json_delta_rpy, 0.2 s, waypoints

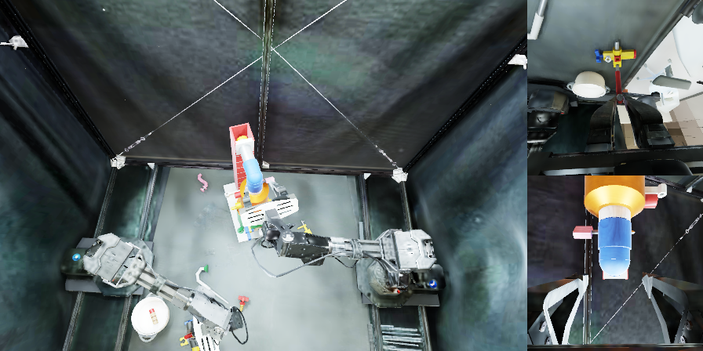R 164 0 401, 83 29 -48, -33 94 0, 61. L -214 186 141, -18 47 -86, -94 -35 0, 11. Camera -207 7 1226, 44 -2 -90, 4 -100 4

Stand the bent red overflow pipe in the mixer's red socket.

{"right": {"rotation": {"roll": 0.1, "pitch": -0.2, "yaw": 0.0}, "grip": 1.00}, "left": {"position": {"x": -1.8, "y": -0.6, "z": -14.9}, "rotation": {"roll": 0.1, "pitch": -0.6, "yaw": 0.0}, "grip": 0.00}}
